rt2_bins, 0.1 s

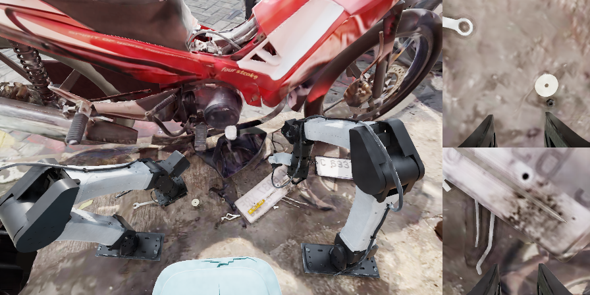R 262 -232 121, -25 -6 -97, 93 -28 -22, 29. L 173 207 105, 8 -6 -99, 53 -85 9, 37. Camera -80 -6 834, 55 7 -83, 7 -100 -4

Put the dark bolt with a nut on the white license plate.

0 118 146 129 128 129 156 178 131 140 127 127 130 156 155
